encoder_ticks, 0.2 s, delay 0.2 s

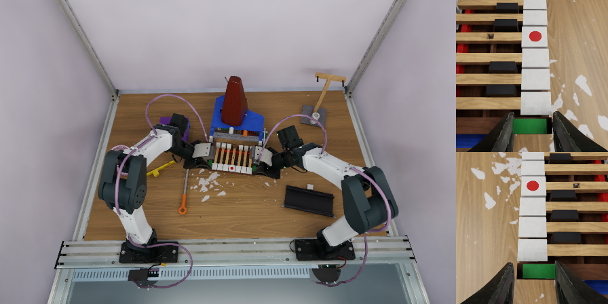R joints 23 90 52 -25 -38 -51, 277 -79 97, 9 70 -71, 99 -13 -1, 31. L joints -15 105 70 -48 45 79, 304 97 95, -10 -71 -70, -99 13 1, 30. Camera -146 26 968, 50 0 -87, -1 -100 -1
2305,3077,2635,1764,1619,1471,31,1873,3241,2844,1506,2558,2946,30

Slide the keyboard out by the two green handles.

2304,3081,2638,1768,1625,1465,15,1872,3239,2842,1506,2557,2946,15
